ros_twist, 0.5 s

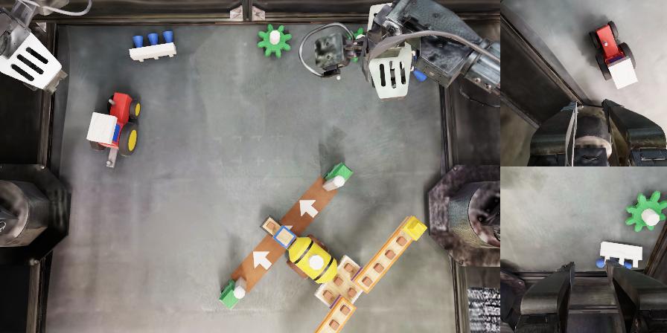R 253 -241 156, 1 -19 -98, 100 4 1, 30. L 214 322 238, 0 -1 -100, -56 -83 1, 27. Camera -6 -8 861, 12 1 -99, 0 -100 -1

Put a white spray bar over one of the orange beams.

right_twist: {linear: {x: 0.083, y: -0.074, z: -0.038}, angular: {x: -0.12, y: 0.03, z: -0.23}}
right_gripper: {position: 0.029}
left_twist: {linear: {x: 0.000, y: 0.000, z: 0.000}, angular: {x: 0.00, y: 0.00, z: 0.00}}
left_gripper: {position: 0.028}
